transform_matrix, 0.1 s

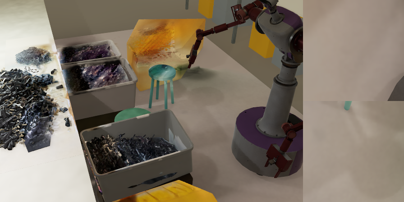R 331 -848 -299, 13 -28 -95, -46 -87 19, 92. L 301 391 -466, 24 -1 -97, 1 -100 1, 92. Base. Camera 1507 1517 1077, -27 -78 -56, -95 32 0
right matrix: 0.877 -0.463 0.133 0.331 -0.415 -0.866 -0.277 -0.848 0.243 0.188 -0.952 -0.299; gripper: 0.092
left matrix: 0.971 0.011 0.240 0.301 0.013 -1.000 -0.007 0.391 0.240 0.010 -0.971 -0.466; gripper: 0.092
base: 0.000 0.000 0.000

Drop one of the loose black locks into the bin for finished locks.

right matrix: 0.834 -0.528 0.160 0.366 -0.460 -0.825 -0.328 -0.909 0.305 0.200 -0.931 -0.215
left matrix: 0.971 0.012 0.241 0.301 0.014 -1.000 -0.007 0.391 0.241 0.010 -0.971 -0.466
